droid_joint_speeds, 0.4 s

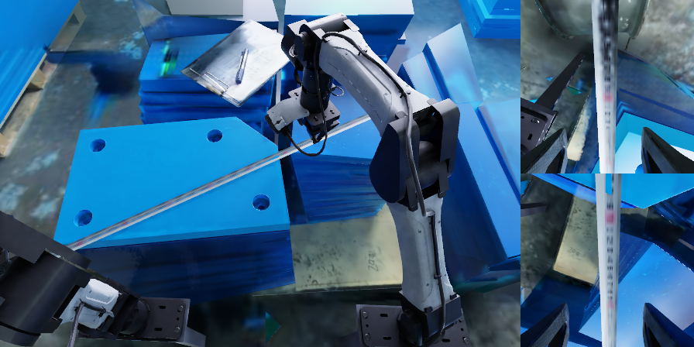R joints 27 131 128 -88 0 -92, 389 -77 291, -1 -1 -100, 87 49 -2, 55. L joints 68 78 61 -73 0 -51, 82 473 286, 0 -2 -100, 87 49 -1, 56. Camera -72 8 888, 50 3 -87, 4 -100 -2

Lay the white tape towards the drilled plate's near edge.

[0.00, -0.02, -0.10, 0.08, 0.00, 0.00, 0.44, 0.00, 0.01, -0.07, 0.08, 0.00, 0.00, 0.44]
